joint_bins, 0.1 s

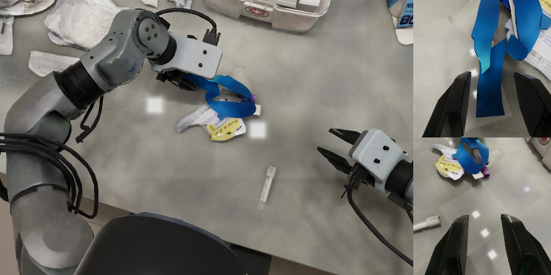R joints -40 -91 52 -6 59 -11 49, 249 -155 111, 24 77 -59, 95 -30 0, 28. L joints -62 50 -45 6 -9 33 -72, 299 81 49, -1 -51 -86, -100 3 0, 40. Camera 155 4 714, 7 5 -100, 31 -95 -2

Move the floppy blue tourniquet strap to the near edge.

128 128 128 128 128 128 128 87 130 123 126 133 130 125 132 121
